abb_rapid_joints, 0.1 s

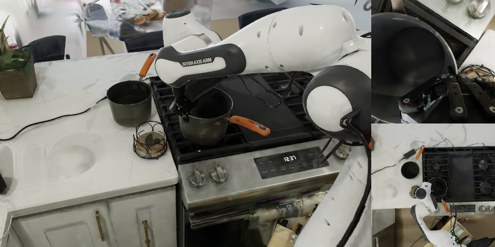R joints -17 -3 -3 -117 -6 115 -4, 503 -202 141, -4 -9 -100, 23 97 -9, 3. Camera 83 480 757, 41 -66 -62, -85 -53 1
MoveAbsJ [-17.1,-3.0,-2.5,-117.0,-5.8,114.8,-4.4], vmax, fine, tool0;
g_MoveTo 3.5;

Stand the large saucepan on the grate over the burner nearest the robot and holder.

MoveAbsJ [-17.2,-2.8,-2.4,-116.5,-8.5,115.4,-1.5], vmax, fine, tool0;
g_MoveTo 0.0;
